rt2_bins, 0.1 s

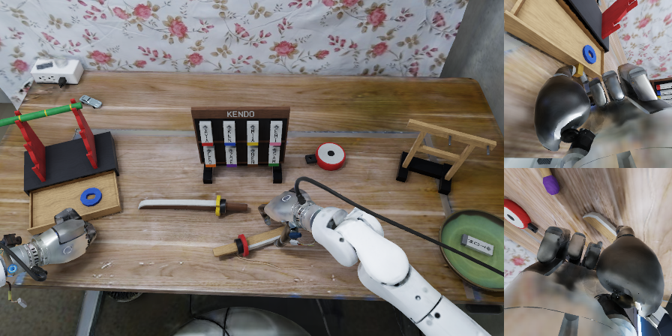R 433 -84 37, -6 29 -95, -95 -31 -3, 43, tips 28 -132 248, 28 -186 247, 29 -143 144, 51 -138 138, 63 -148 117. L 462 402 19, 82 27 -50, 30 -95 -2, 12, tips -40 158 226, -39 180 226, -14 157 133, 6 160 130, 24 168 117. Camera 32 -28 877, 57 0 -82, -1 -100 0

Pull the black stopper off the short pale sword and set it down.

0 128 128 126 128 126 128 132 128 128 128 128 128 128 128 128 128 128 128 128 128 128 128 128 128 128 128 128 128 255 128 128 128 128 128 128 128 128 128 128 128 128 128 128 128
